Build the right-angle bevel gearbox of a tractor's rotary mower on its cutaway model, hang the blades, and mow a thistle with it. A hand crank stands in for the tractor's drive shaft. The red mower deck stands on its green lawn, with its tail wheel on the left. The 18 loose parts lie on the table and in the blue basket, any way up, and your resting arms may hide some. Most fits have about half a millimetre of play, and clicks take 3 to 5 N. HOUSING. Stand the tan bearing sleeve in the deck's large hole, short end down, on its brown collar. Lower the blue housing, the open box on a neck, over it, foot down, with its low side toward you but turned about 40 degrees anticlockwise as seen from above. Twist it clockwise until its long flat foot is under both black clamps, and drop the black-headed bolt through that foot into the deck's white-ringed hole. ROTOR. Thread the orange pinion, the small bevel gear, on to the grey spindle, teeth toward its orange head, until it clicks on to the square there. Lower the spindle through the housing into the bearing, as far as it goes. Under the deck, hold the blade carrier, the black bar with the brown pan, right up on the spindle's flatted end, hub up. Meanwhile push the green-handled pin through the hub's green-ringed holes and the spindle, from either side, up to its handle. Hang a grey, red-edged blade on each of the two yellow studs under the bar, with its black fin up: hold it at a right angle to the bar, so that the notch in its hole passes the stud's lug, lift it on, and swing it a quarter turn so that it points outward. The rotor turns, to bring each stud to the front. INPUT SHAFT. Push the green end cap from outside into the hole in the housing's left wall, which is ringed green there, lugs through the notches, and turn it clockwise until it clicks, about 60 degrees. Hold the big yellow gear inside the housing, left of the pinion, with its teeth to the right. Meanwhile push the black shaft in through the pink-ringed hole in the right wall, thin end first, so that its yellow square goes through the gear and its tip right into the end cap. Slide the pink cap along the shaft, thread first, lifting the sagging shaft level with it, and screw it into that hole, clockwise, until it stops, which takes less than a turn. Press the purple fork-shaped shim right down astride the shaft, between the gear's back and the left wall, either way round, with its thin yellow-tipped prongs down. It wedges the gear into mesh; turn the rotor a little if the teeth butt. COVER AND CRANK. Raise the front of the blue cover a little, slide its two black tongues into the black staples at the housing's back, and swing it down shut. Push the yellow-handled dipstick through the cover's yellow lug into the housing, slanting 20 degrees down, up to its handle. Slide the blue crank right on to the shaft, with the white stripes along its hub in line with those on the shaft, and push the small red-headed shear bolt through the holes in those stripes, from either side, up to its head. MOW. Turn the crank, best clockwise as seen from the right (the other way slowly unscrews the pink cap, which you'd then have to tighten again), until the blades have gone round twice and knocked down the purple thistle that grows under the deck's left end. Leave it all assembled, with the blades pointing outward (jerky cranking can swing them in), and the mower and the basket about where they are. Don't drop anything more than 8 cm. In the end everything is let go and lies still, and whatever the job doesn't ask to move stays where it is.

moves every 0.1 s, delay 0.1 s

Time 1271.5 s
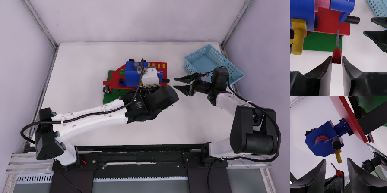C562 R535668355417527548499586449036 L512655335515551584596473500015

R492499502501498502500
R495497501501498502500
R496497499501498502500
R496497499501498502500
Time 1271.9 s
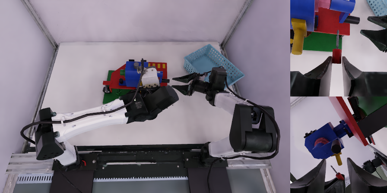C562 R534669356417528549498586449036 L512655335515551584596472500015

R496497499501498502500
R496498498501497502500
R497499498501498502500
R498499497
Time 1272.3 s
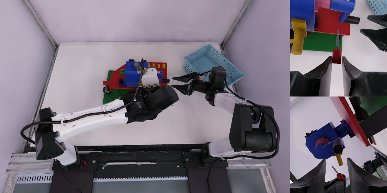C562 R534668357417526549498586449036 L512655335515551584596472500015

R498499497
R498500496
R499501496
R499502497
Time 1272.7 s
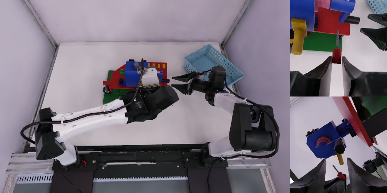C562 R533667357416525548497587451036 L512655335515551584596472500015

R500503497
R500503498
R500503498
R500503498
R500503498
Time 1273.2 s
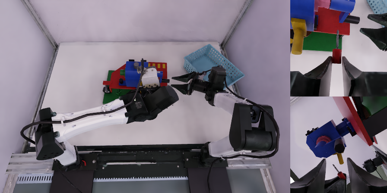C562 R533668356416525547497587450036 L512655335515552584596473500015

R500502499
hold
hold
hold
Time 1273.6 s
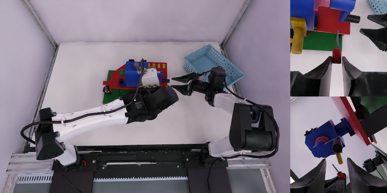C562 R533668356415525547497586450036 L512656335515552584596473500015

R494502503500499500500
R489505506501498500500
R488505507
R490505510
R493502512
R493500513502502499500
